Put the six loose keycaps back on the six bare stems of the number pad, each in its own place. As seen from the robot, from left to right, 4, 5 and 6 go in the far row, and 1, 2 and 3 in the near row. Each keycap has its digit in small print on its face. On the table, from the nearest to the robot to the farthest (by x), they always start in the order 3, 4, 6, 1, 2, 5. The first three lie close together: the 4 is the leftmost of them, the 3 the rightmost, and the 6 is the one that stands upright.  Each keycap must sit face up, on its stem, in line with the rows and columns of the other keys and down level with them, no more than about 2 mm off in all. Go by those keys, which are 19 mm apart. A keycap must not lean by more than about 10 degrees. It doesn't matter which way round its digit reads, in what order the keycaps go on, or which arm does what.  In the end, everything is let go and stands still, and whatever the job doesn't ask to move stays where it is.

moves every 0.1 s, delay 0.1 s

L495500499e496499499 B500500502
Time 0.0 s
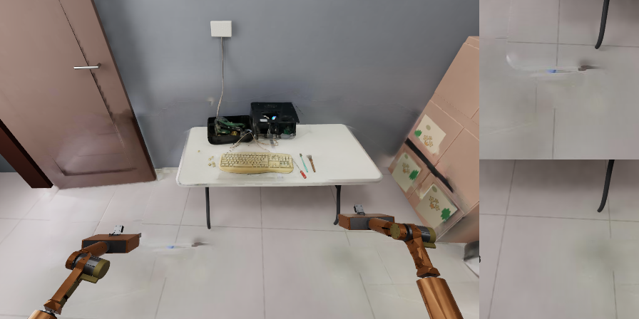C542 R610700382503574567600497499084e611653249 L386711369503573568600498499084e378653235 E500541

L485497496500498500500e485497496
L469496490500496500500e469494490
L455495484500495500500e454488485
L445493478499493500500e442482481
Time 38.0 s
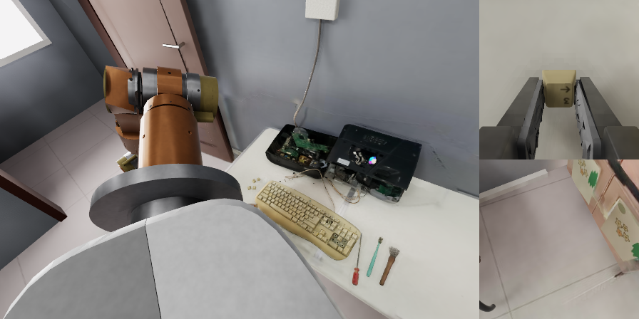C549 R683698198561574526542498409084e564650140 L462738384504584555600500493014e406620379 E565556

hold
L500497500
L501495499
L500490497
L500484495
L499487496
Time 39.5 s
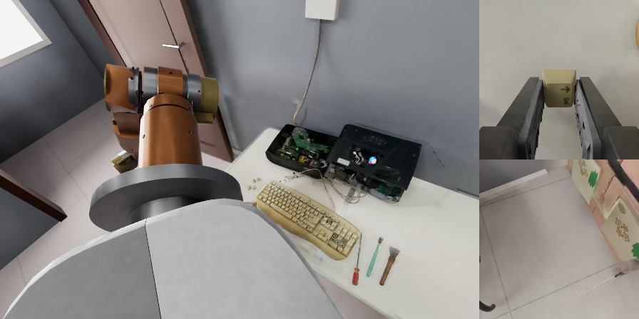C549 R683698198561574526542498409084e564650140 L461731382503583555600500493014e403618379 E565556

L517486490499502500500
L526481486497504501500
L539482480493507502500
L549483475491510503500
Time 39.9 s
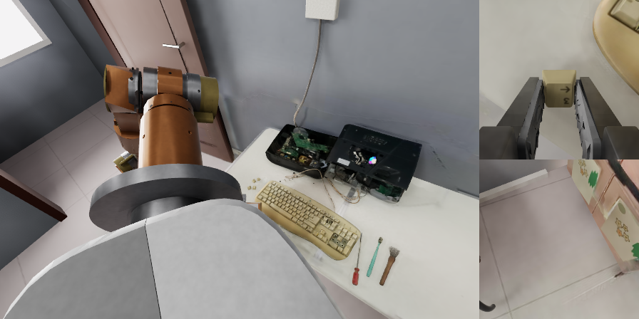C549 R683698198561574526542498409084e564650140 L469725377504585552599502488014e406620379 E565556

L556489473489513503500
L558495471487515504500
L560497471486515505500
L560498471485516505500
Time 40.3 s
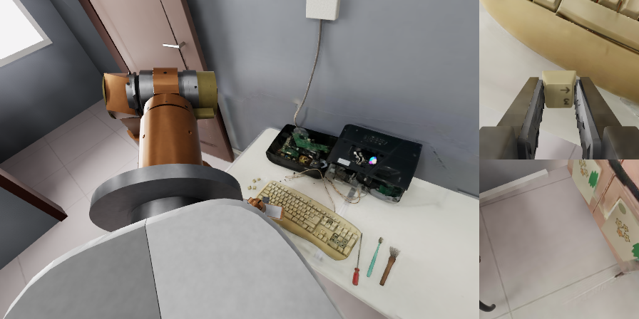C549 R683698198561574526542498409084e564650140 L495721363506595531593506465014e424627384 E565556

L561499471485516504500
L560499472485516504500
L561499472487514504500
L560498471488512503500e559514494
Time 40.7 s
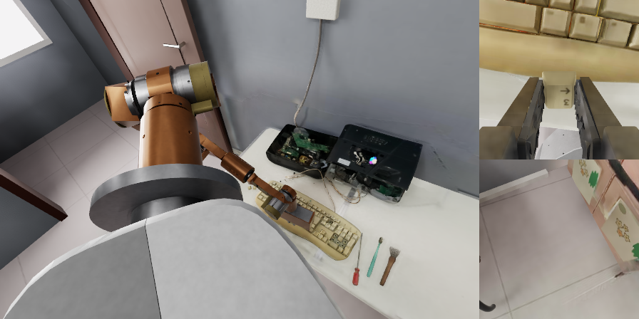C549 R683698198561574526542498409084e564650139 L517721351504599511583503444014e444633388 E565556

L558498472491510502500e555512488
L555499473494507502500
L549501476496504501500
L544503479
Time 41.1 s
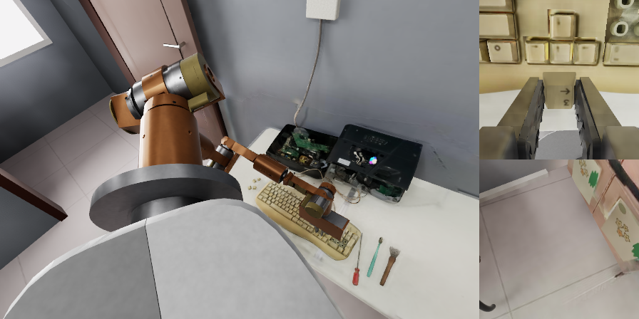C549 R683698198561574526542498409084e564650139 L541721339501600498575498434014e467638383 E565556

L536507482
L530509484
L521511489
L515512492
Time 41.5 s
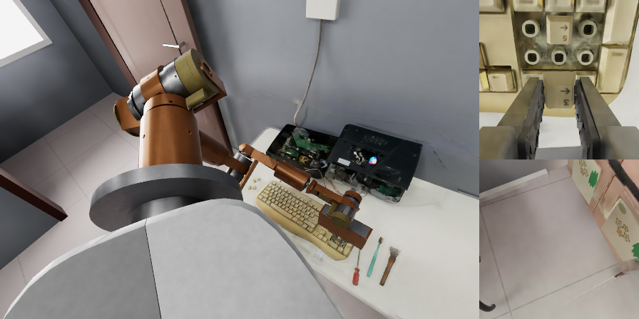C549 R683698198561574526542498409084e564650139 L554725332500600497575498433014e481640375 E565556

L509509496
L504506498
L502503500
hold
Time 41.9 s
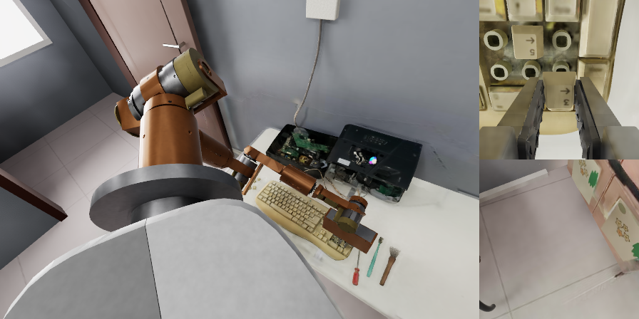C549 R683698198561574526542498409084e564650139 L557729331500600497575498433014e484640373 E565556

hold
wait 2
L500502500
L500504500
L500505500
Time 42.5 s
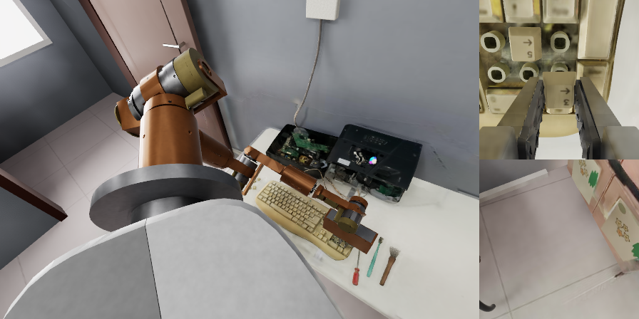C549 R683698198561574526542498409084e564650139 L557729331500600497574498433014e484640372 E565556

L500505500
L500504500
L500504500
L501503500
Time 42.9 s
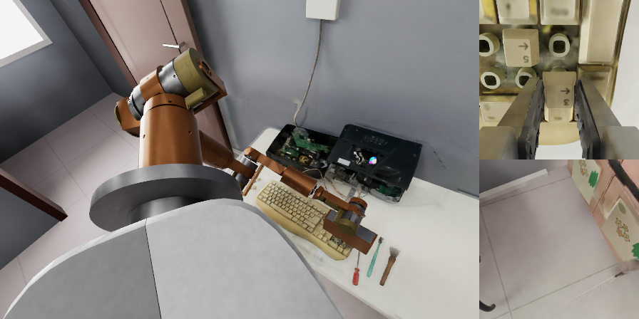C549 R683698198561574526542498409084e564650139 L557731331500600497574498433014e484641372 E565556

L501502500
hold
L500501500
hold
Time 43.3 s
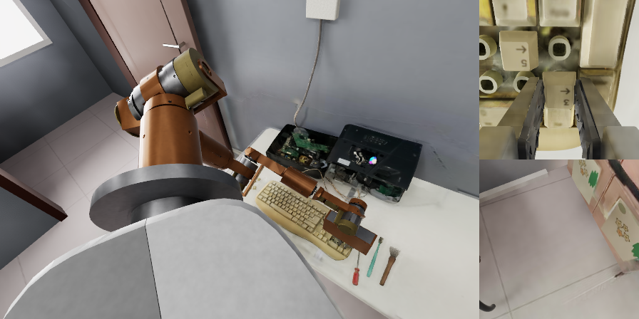C549 R683698198561574526542498409084e564650139 L558732331500600497574498433014e484641371 E565556

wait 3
L500500500500500500508
L500500500500500500508
hold
hold
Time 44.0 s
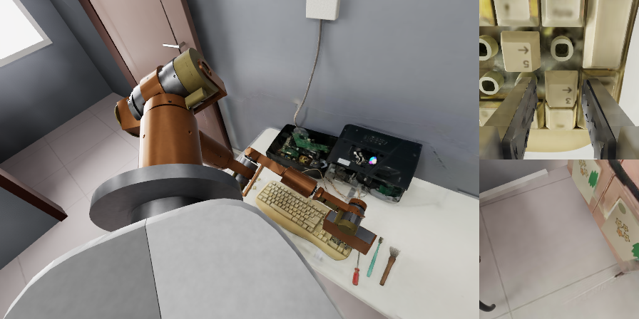C549 R683698198561574526542498409084e564650139 L557732331500600497575498433021e484641371 E565556

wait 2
L501496501
L502493502501500500500
L495491506
L488488510
L477485519501501500500
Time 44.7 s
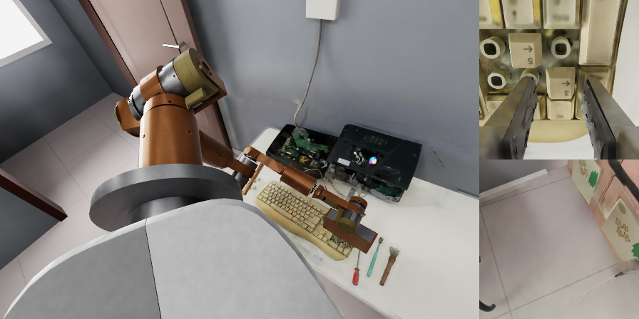C549 R683698198561574526542498409084e564650139 L556728333501600498574498433021e481640375 E565556

L467483525
L458485533504505499500
L451488539507509498500
L447494541508511499500
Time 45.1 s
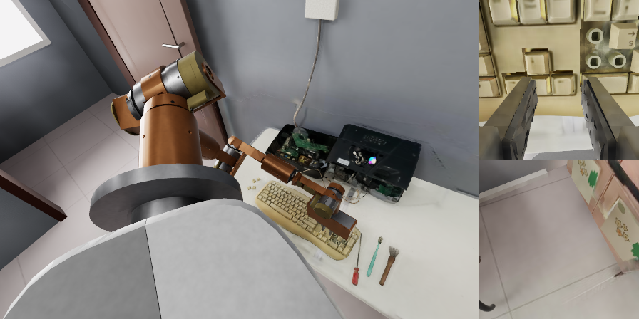C549 R683698198561574526542498409084e564650139 L542722344502600502570500429021e469636385 E565556

L447498541509512498500
L447500542510514498500
L447501543510515498500
L447501542510515498500
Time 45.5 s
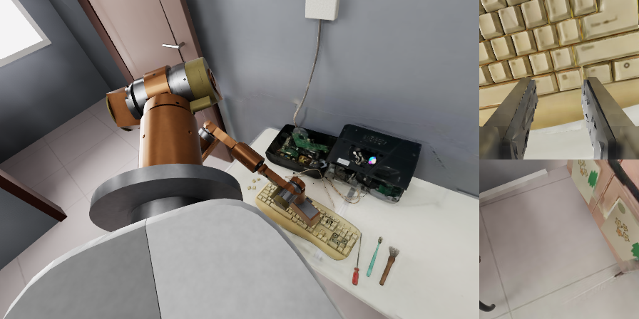C549 R683698198561574526542498409084e564650139 L518721364509598517552510415021e446624399 E565556

L446501541511515498500
L447500542511515498500
L446500541510514498500
L447501540508512498500
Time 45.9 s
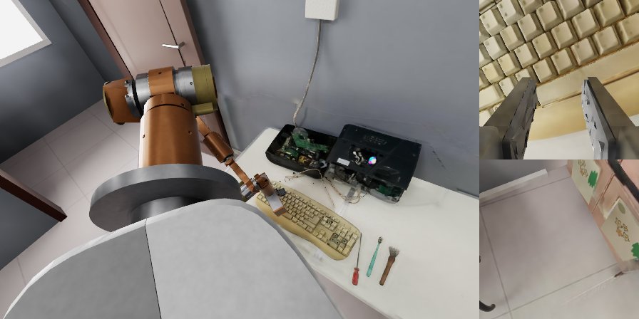C549 R683698198561574526542498409084e564650139 L499721380517595527535520408021e431611407 E565556

L446501540507511499500
L451502538505507500500
L456504535503504500500e476471504
L465508531e481480500
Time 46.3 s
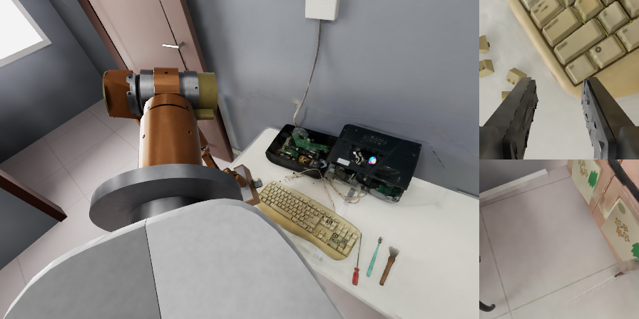C549 R683698198561574526542498409084e564650140 L478722396523592532523527406021e418595412 E565556

L471512526
L484515520
L493517514
L499513508
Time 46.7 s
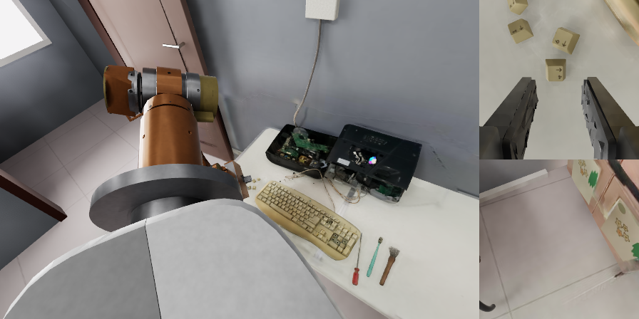C549 R683698198561574526542498409084e564650140 L468727406523591533521528407021e414591412 E565556

L502508504
L501503502
hold
hold
